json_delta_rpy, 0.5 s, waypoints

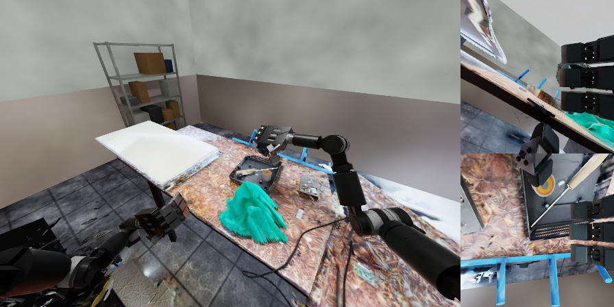R 681 -209 149, 17 -46 -87, -98 -18 -10, 57, tips -110 -60 135, -119 -125 137, -95 -144 136, -70 -161 128. L 478 199 8, 86 -47 -20, 0 -39 92, 33, tips -111 67 130, -102 105 129, -78 123 129, -55 142 122. Base. Camera 34 1 601, 83 -1 -55, 0 -100 0

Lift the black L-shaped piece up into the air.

{"right": {"position": {"x": 0.0, "y": -0.1, "z": -0.3}, "rotation": {"roll": 0.0, "pitch": -0.1, "yaw": 0.0}, "thumb": {"thumb_x": 0.1, "thumb_y": -0.1, "thumb_z": 0.0}, "index": {"index_x": 0.5, "index_y": 0.6, "index_z": 0.0}, "middle": {"middle_x": 0.6, "middle_y": 0.7, "middle_z": 0.0}, "ring": {"ring_x": 0.5, "ring_y": 0.7, "ring_z": 0.0}}, "left": {"position": {"x": 5.8, "y": -2.2, "z": 2.6}, "rotation": {"roll": -0.1, "pitch": -0.3, "yaw": 0.2}, "grip": 0.28, "thumb": {"thumb_x": 0.1, "thumb_y": -0.5, "thumb_z": 0.4}, "index": {"index_x": 0.6, "index_y": -0.7, "index_z": -0.2}, "middle": {"middle_x": -0.1, "middle_y": 0.1, "middle_z": 0.0}, "ring": {"ring_x": 0.3, "ring_y": -0.5, "ring_z": -0.1}}}
